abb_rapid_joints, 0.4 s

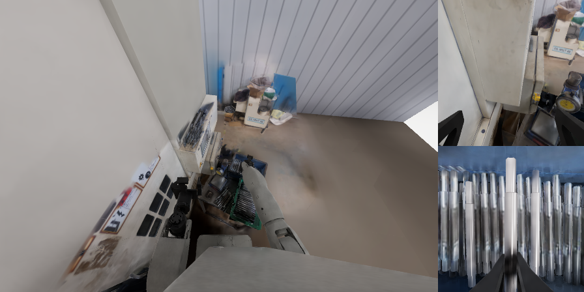R joints -8 0 11 71 -46 -44 -48, 588 -153 116, 34 -14 -93, -37 -93 0, 11. L joints -39 3 -3 -131 2 22 -4, 398 204 396, 94 0 -34, 0 -100 1, 89. Torso joints -118. Base. Camera 158 60 995, 60 0 -80, 0 -100 1
T_ROB_R: MoveAbsJ [-8.4,0.3,11.4,70.6,-45.7,-44.0,-47.9], vmax, fine, tool0;
T_ROB_R: g_MoveTo 11.4;
T_ROB_L: MoveAbsJ [-38.6,2.7,-2.8,-131.0,2.3,21.9,-4.2], vmax, fine, tool0;
T_ROB_L: g_MoveTo 89.3;
Set_torso [-117.7];
Set_base [0.0,0.0,0.0];

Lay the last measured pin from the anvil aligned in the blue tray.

T_ROB_R: MoveAbsJ [-12.9,1.0,10.6,61.3,-49.8,-46.2,-47.5], vmax, fine, tool0;
T_ROB_R: g_MoveTo 0.0;
T_ROB_L: g_MoveTo 89.2;
Set_base [-0.1,-0.2,0.0];
